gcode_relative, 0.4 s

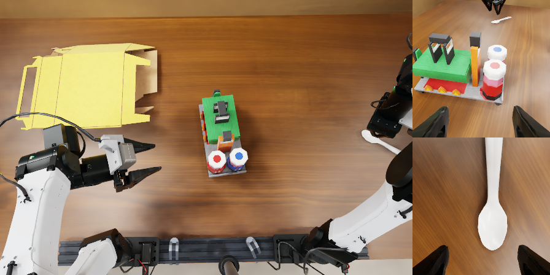R 321 -473 67, -11 -23 -97, -83 55 -4, 58. L 207 145 196, 27 -91 -31, -96 -29 1, 52. Camera 61 29 791, 31 -1 -95, -2 -100 0

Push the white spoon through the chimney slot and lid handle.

T1 G91 G1 X2.0 Y0.3 Z-4.3 A-0.1 B-0.3 C0.0 S58.1
T2 G91 G1 X0.0 Y0.0 Z0.0 A0.0 B0.0 C0.0 S51.4
